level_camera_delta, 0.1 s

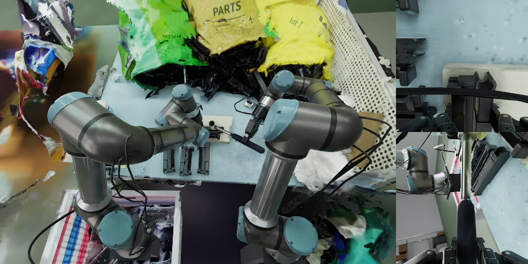R 204 891 507, -53 40 -75, 32 91 26, 29. L 15 997 622, 28 96 -1, 4 -1 100, 52. Camera 1038, 0 85 53, 100 0 0

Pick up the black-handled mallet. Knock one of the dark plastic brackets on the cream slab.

R498500499500500500471 L499489499500498500460
